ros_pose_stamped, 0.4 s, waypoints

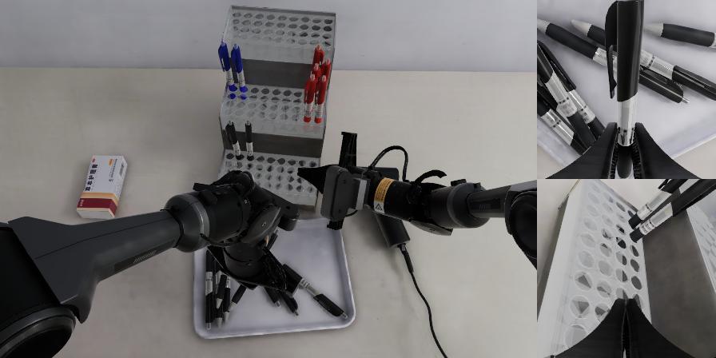R 423 -33 75, 45 81 -38, 74 -11 66, 0. L 231 58 68, -4 2 -100, -50 -87 0, 10. Camera 12 5 718, 52 4 -85, 4 -100 -2
right_pose: {position: {x: 0.4225, y: -0.0332, z: 0.0752}, orientation: {x: -0.499, y: -0.664, z: -0.552, w: 0.074}}
right_gripper: {position: 0.0000}
left_pose: {position: {x: 0.2310, y: 0.0579, z: 0.0684}, orientation: {x: -0.966, y: 0.256, z: 0.023, w: 0.005}}
left_gripper: {position: 0.0095}

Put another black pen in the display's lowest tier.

right_pose: {position: {x: 0.4196, y: -0.0358, z: 0.0655}, orientation: {x: -0.507, y: -0.668, z: -0.540, w: 0.077}}
left_pose: {position: {x: 0.3104, y: 0.1257, z: 0.0933}, orientation: {x: -0.961, y: 0.186, z: -0.200, w: -0.043}}
left_gripper: {position: 0.0000}
